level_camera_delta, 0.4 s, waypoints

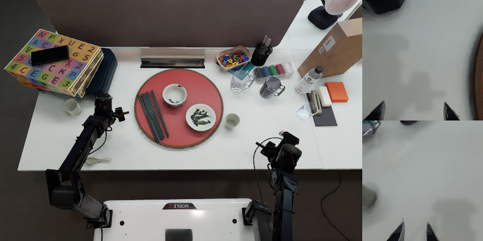R 381 872 266, 19 67 71, 86 24 -45, 18. L -298 921 419, -11 83 54, 96 -4 26, 49. Camera 1024, 1 92 39, 100 -1 0

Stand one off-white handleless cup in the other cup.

R500500500500500500499 L438497506524510505527
